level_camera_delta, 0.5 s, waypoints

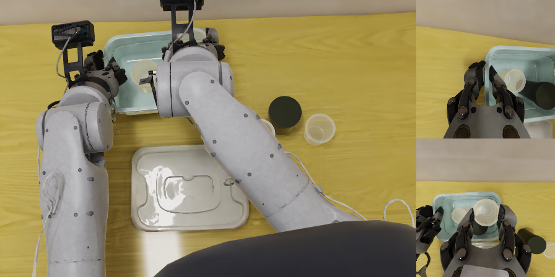R -27 865 390, -4 77 64, 100 0 5, 51. L -192 936 377, 3 69 72, 98 -15 10, 8. Camera 1008, 0 97 24, 100 0 0

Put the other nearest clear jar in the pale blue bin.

R486517511501501499460 L500500500500500500492
